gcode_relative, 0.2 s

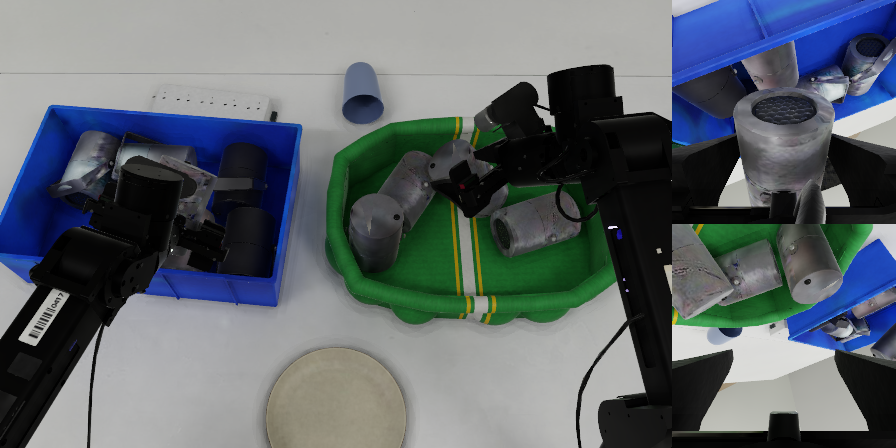R 416 -152 226, 39 60 -70, -68 70 22, 88. L 376 222 174, 69 7 -72, 25 91 32, 76. Camera -33 -5 862, 50 1 -86, 1 -100 -1

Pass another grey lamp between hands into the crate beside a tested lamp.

T1 G91 G1 X10.7 Y-6.9 Z-5.2 A-5.5 B-1.8 C0.9 S87.8
T2 G91 G1 X5.0 Y27.6 Z-5.9 A2.8 B0.5 C6.7 S35.1
